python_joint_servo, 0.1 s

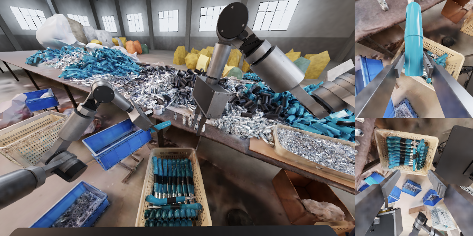R joints 14 93 33 -63 -86 -116 -27, 491 -77 165, -3 17 -98, -99 -15 0, 49. L joints -148 -91 128 -92 -46 99 2, 624 106 54, 29 -48 -83, -86 -51 -1, 29. Torso joints 164. Base. Camera 137 0 449, 83 -1 -56, -1 -100 1
right.servo_j([0.237, 1.623, 0.582, -1.095, -1.510, -2.027, -0.465])
right.gripper.move(0.049)
left.servo_j([-2.584, -1.580, 2.230, -1.598, -0.806, 1.736, 0.032])
left.gripper.move(0.029)
torso.move(0.164)
base.move(0.000, 0.000, 0.000)

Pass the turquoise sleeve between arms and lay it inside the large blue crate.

right.servo_j([0.237, 1.626, 0.582, -1.094, -1.509, -2.027, -0.465])
right.gripper.move(0.050)
left.servo_j([-2.537, -1.485, 2.144, -1.559, -0.725, 1.688, 0.089])
left.gripper.move(0.000)
base.move(0.000, 0.000, 0.001)
